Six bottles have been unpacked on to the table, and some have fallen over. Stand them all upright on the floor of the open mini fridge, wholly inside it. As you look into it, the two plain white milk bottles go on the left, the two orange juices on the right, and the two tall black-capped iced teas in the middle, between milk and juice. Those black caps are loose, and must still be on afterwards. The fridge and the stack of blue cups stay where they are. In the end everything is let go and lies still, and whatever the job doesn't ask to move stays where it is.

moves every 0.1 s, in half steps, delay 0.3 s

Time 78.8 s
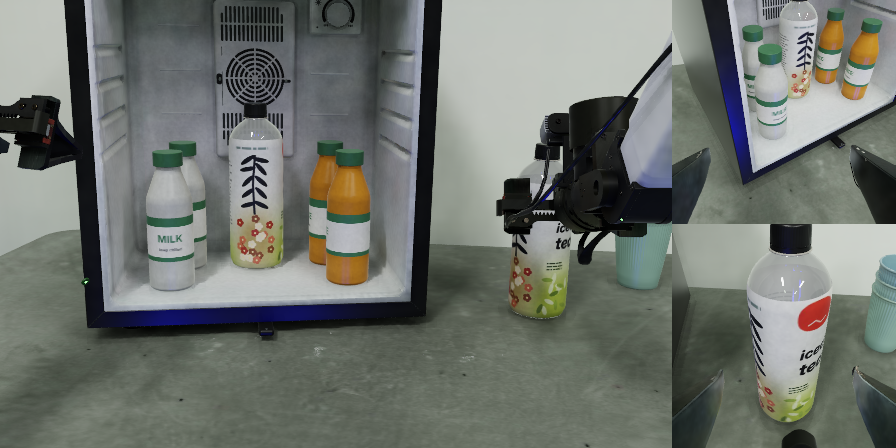C515 R563552450505531595600502495078 L428523415537536585592501460087

R498492502
R499492504
R499492504
R498494502
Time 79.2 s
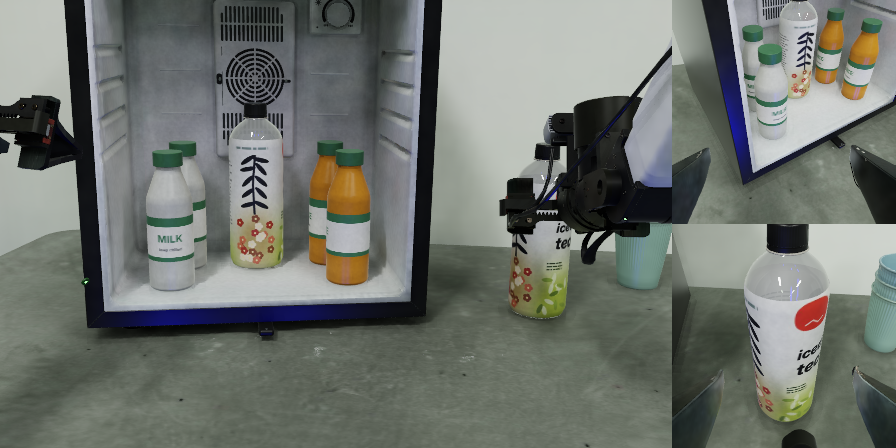C515 R563552450504532595600502495078 L428523415537536585592501460087

hold
hold
hold
hold
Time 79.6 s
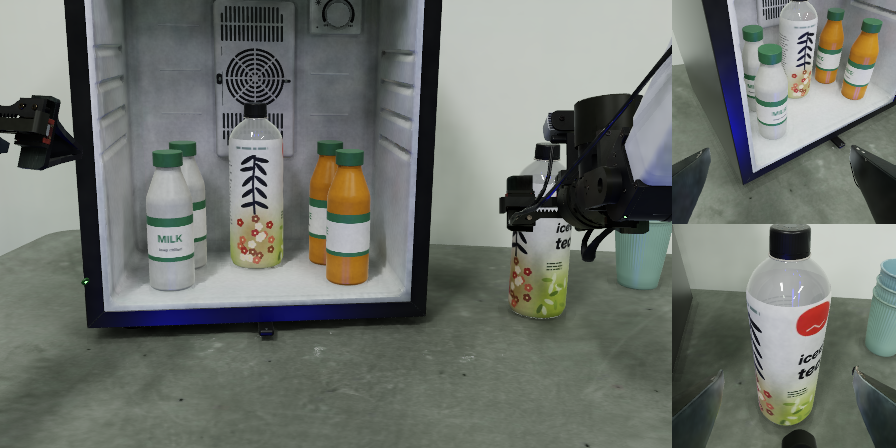C515 R563551451503531595600501496078 L428523415537536585592501460087

R502508524500500500511
R506518548500500500511
R505528558498500498506
R505528558
R503524554
R503524546
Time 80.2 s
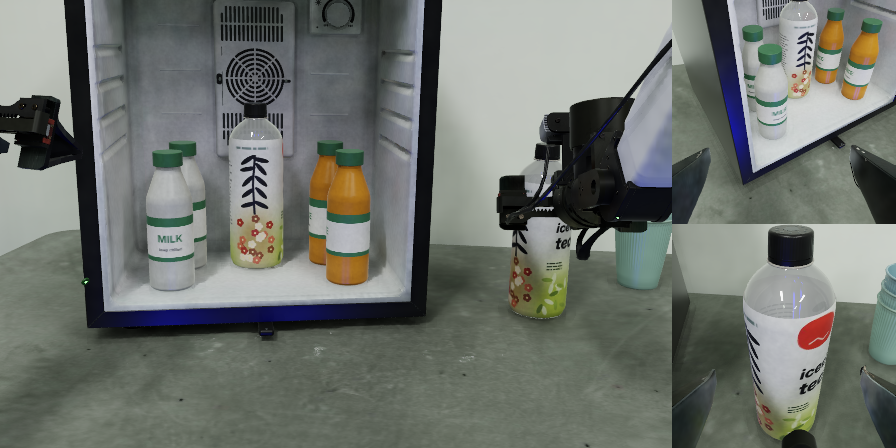C515 R564553458503530595600501496088 L428523415537536585592501460087

R502522536
R502516522
R501514518
R501512518
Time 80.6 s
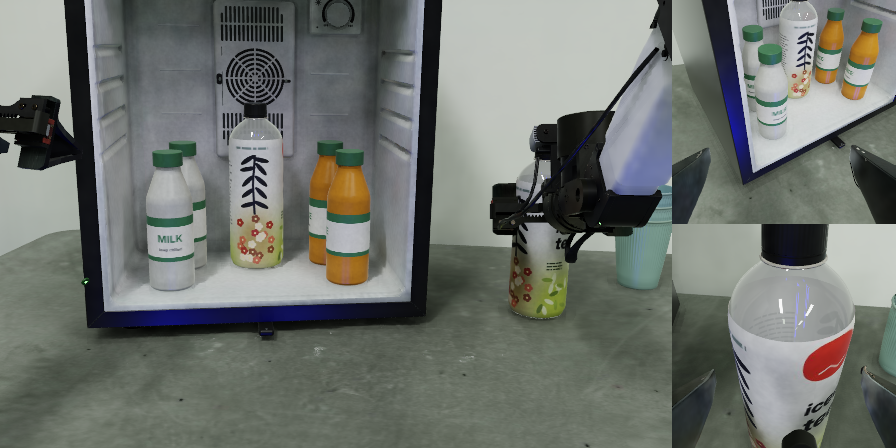C515 R564557467503530595600501496088 L428523415537536585592501460087

R501516518
R501516516
R502516514
R502516512
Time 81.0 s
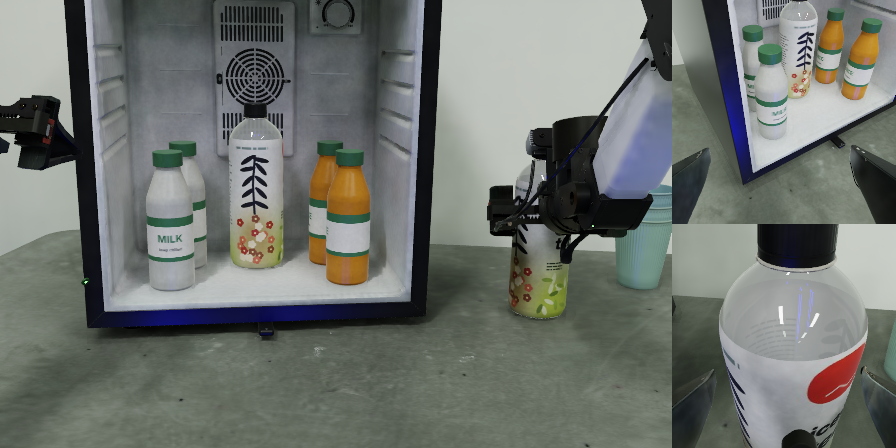C515 R564558471503530595600501496088 L428523415537536585592501460087

R502516512
R502516510
R501514504
R500512500
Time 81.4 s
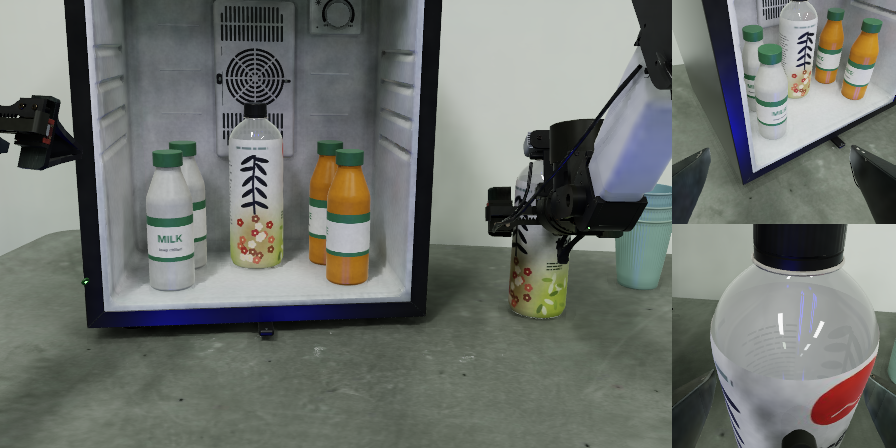C515 R564559474503530595600501496088 L428523415537536585592501460087

R500512500
R500512500
R500512500
R500508500
R500504500
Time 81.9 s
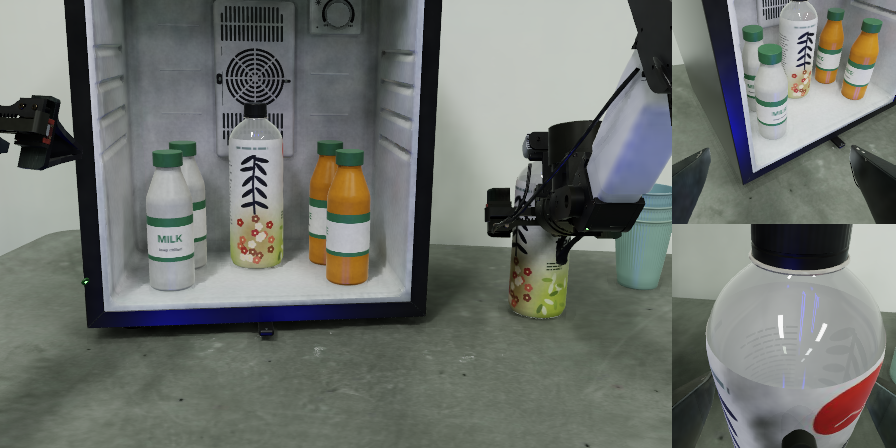C515 R564559474503530595600501496088 L428523415537536585592501460087

hold
hold
hold
hold
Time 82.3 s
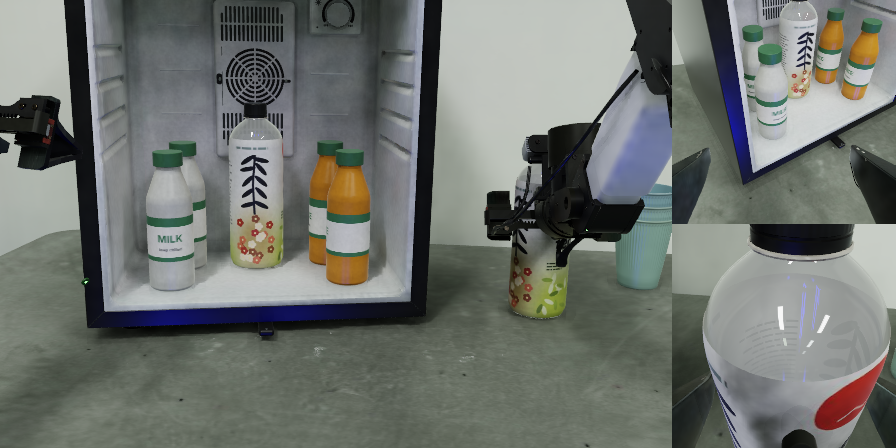C515 R564560474503531595600501496088 L428523415537536585592501460087

R500500500500500502472
R500500500500500502472
R500500500500500500484
R500500500500500500495
R500500500500500500495
R500500500500500500495
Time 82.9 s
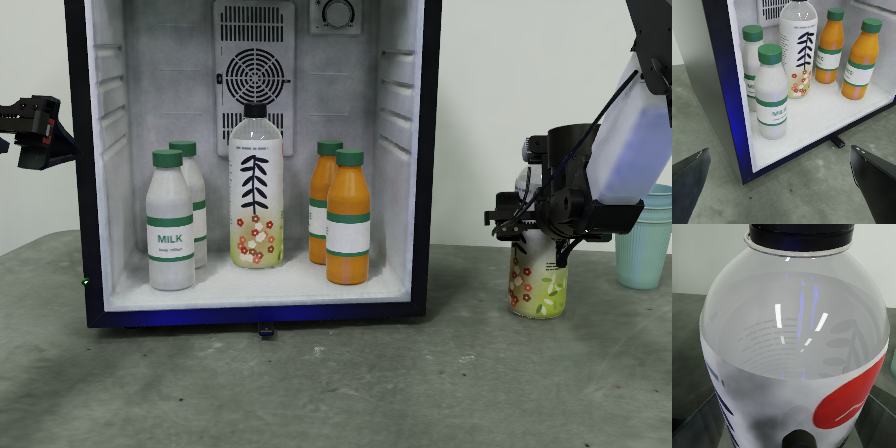C515 R564560474503531595600501496065 L428523415537536585592501460087

R500476498500500500505
R499452496
R490436487
R483432481502502502500
R485460484
R495486493
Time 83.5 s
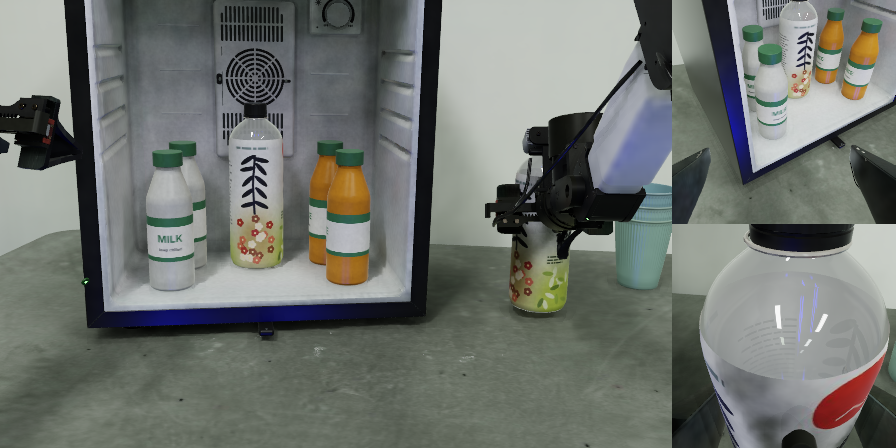C515 R564554473503532595600501496065 L428523415537536585592501460087

R501500496
hold
R502496498
R502494500
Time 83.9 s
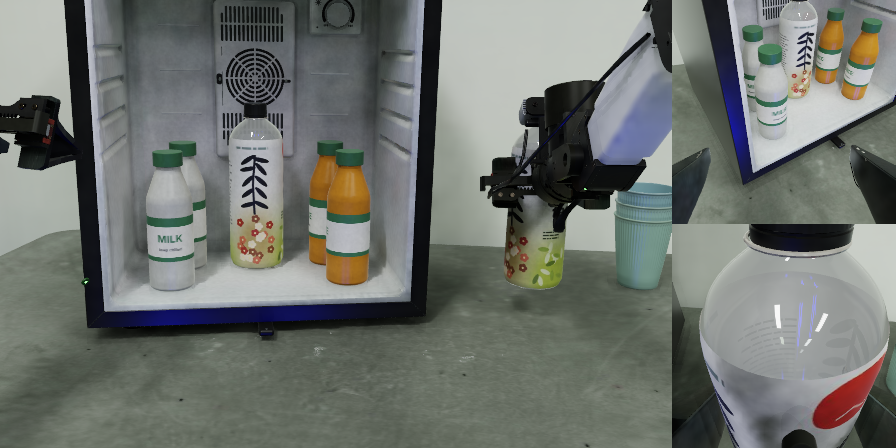C515 R562550472503532595600501496065 L428523415537536585592501460087

R500494500
R500496500
R500496500
hold
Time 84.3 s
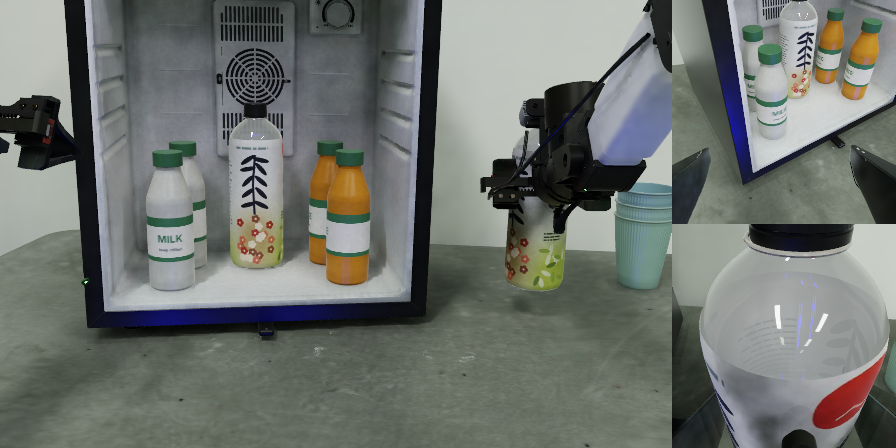C515 R562550472504532595600501496065 L428523415537536585592501460087

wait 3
R481490483502502502500
R462482466502504502500
R451476457
R451478457502504502500
R458482456500506502500
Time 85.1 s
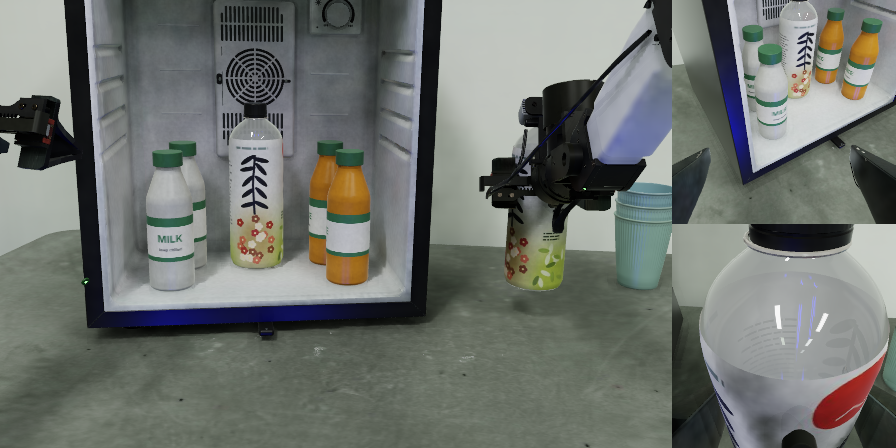C515 R559548468505531595600502494065 L428523415537536585592501460087

R456482456500506502500
R454484457500506500500
R456486456
R456486454
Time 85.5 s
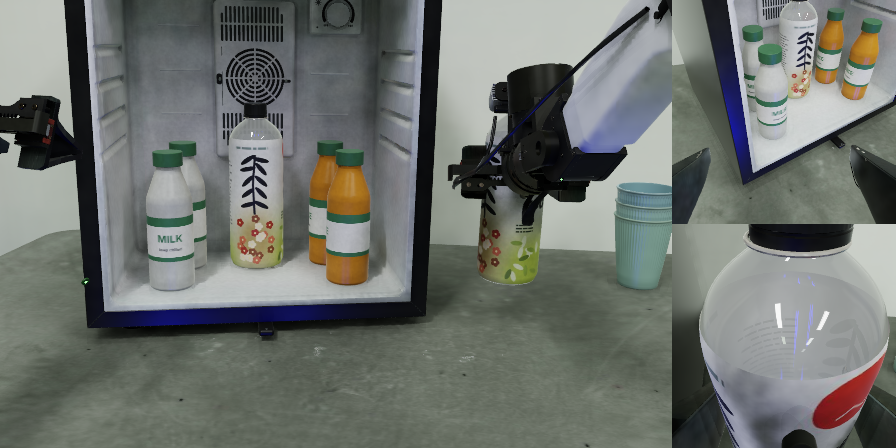C515 R549543460506530595600503493065 L428523415537536585592501460087

R454486457
R451490459
R449492462
R446494466
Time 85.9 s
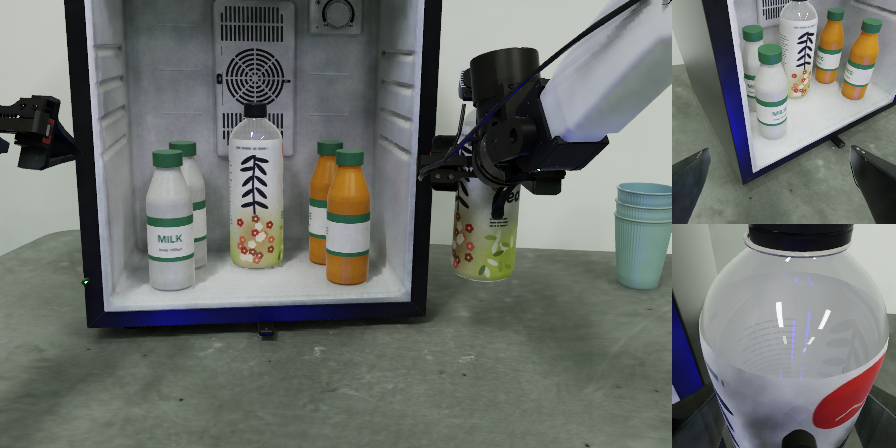C515 R539540451507529595600503491065 L428523415537536585592501460087

R443494471498500500500
R440496481498498500500
R440494490498496500500
R437496500500496498500
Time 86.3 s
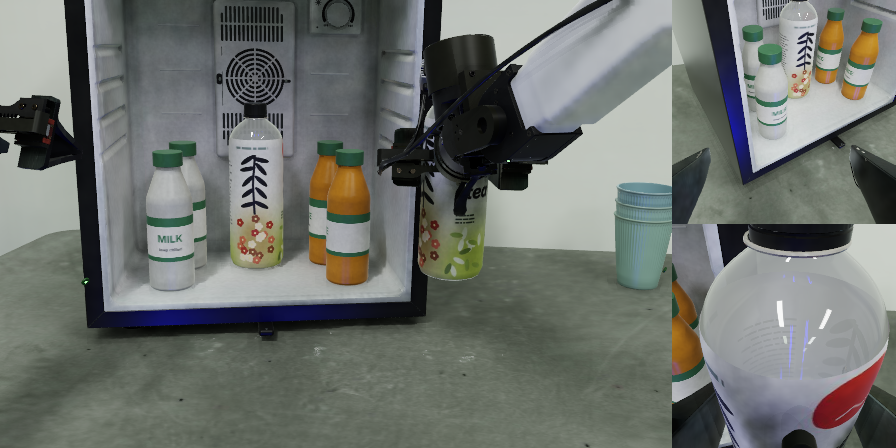C515 R528538445507530595600502492065 L428523415537536585592501460087

R436502506498494498500
R435504515498494498500
R436504520498494498500
R439508526498492498500
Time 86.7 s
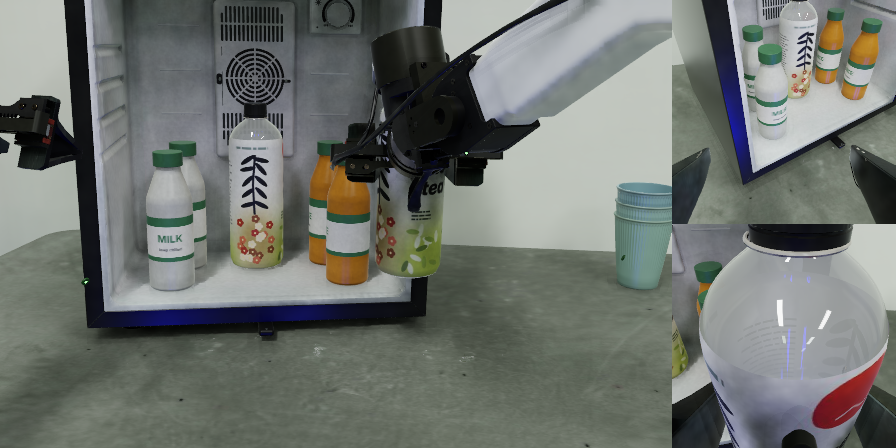C515 R515536444503530595600503496065 L428523415537536585592501460087

R442510530498492498500
R441510534500492498500
R439510534500492498500
R439512536498490498500
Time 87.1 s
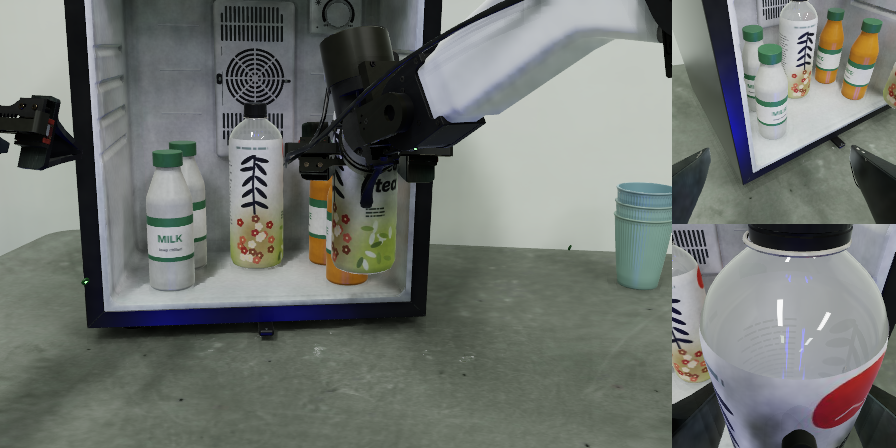C515 R503536449499530595600503501065 L428523415537536585592501460087

R441512538498490498500
R441516538498490498500
R441520538497490496500
R439522536497490496500
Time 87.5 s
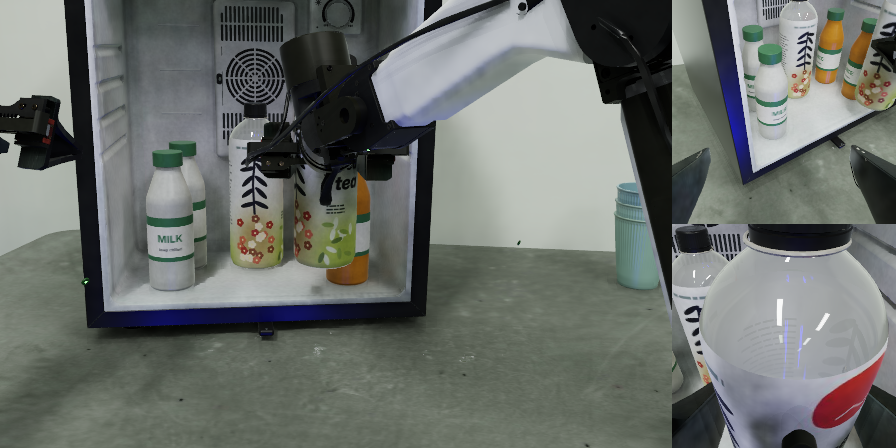C515 R492537456494529596600504505065 L428523415537536585592501460087

R441522536497490496500
R463520520497492496500
R471522519497494496500
R467522524498494498500
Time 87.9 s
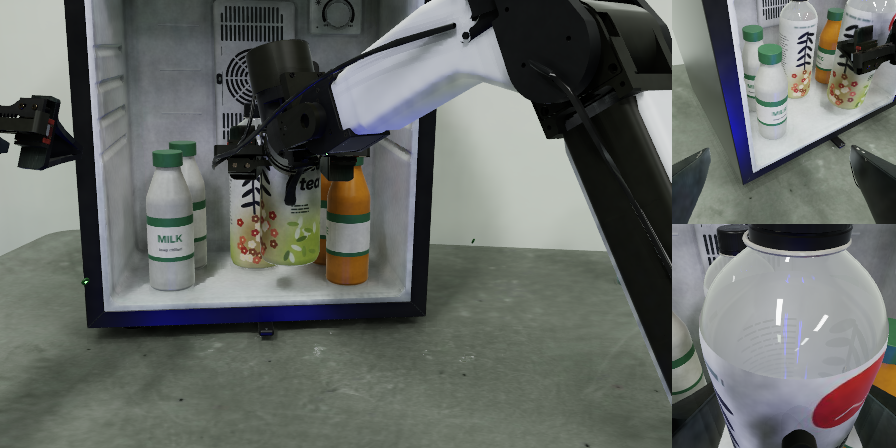C515 R481539463489529595599504510065 L428523415537536585592501460087

R465526524498494498500
R478524514495494497500
R487524510
R491524510
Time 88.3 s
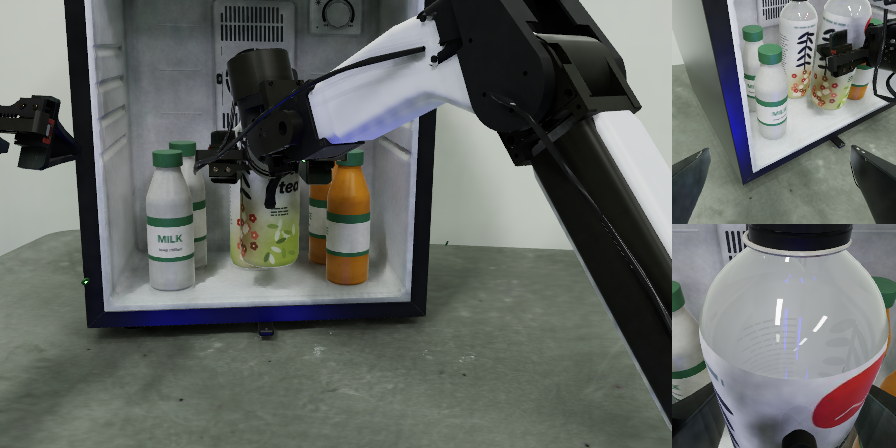C515 R475542467486529595599504513065 L428523415537536585592501460087

R494528511
R494526511
R496520511
R496520511
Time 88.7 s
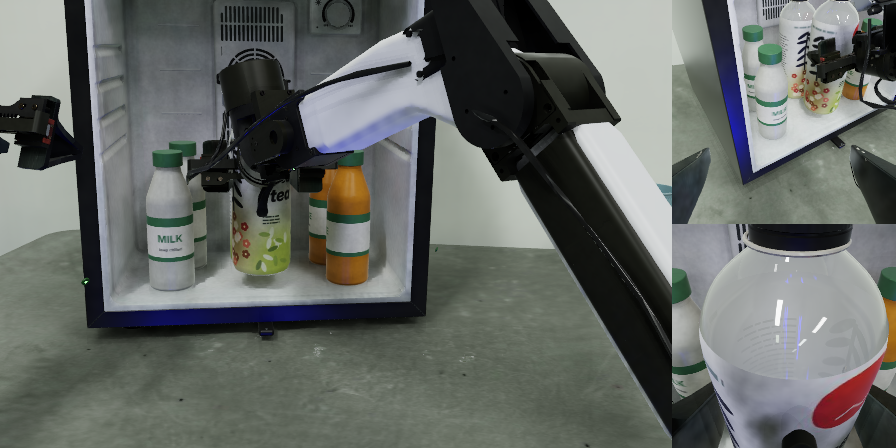C515 R474545469485531594599503514065 L428523415537536585592501460087

R496522511
R495518509
R497514507
R499508504
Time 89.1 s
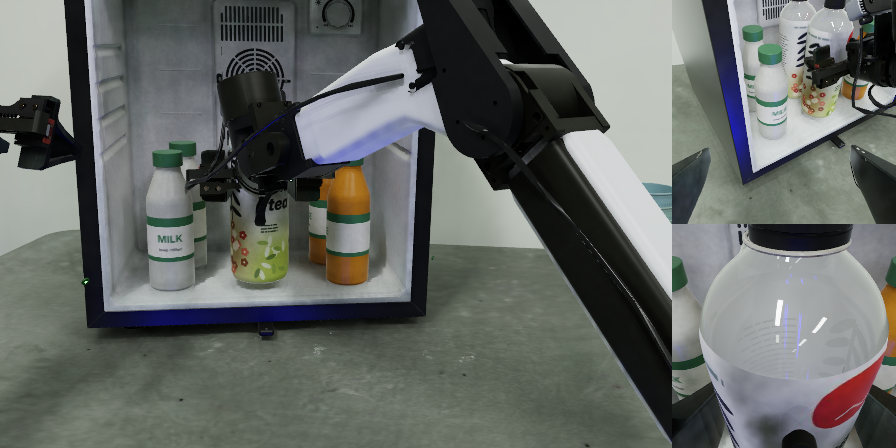C515 R473547470485530594599503514065 L428523415537536585592501460087

R501508504
R500508502
R498508502
R498508502
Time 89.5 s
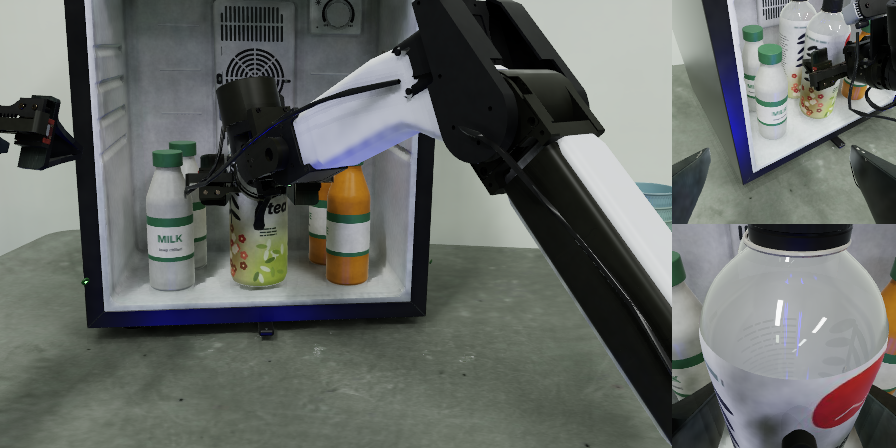C515 R473548471485530594599503514065 L428523415537536585592501460087

R498506502
hold
hold
hold
hold
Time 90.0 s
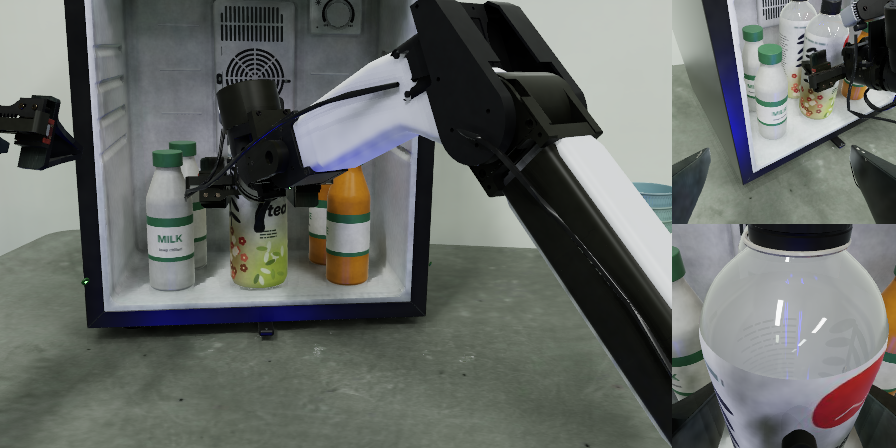C515 R473549471485531594599503515065 L428523415537536585592501460087

R500502500500500500524
R500502498500500500524
R500500500500500500515
R500502500
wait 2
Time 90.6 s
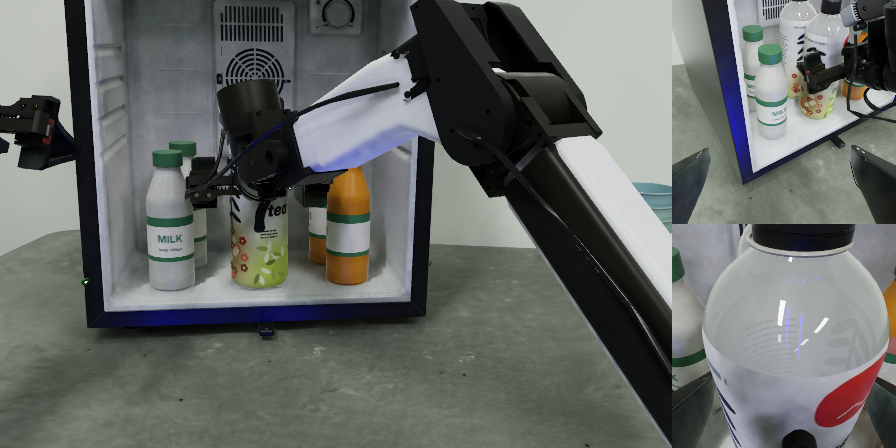C515 R473549471485531594599503515088 L428523415537536585592501460087

hold
R504486477
R507470456
R507448444
R507440444
R507448444
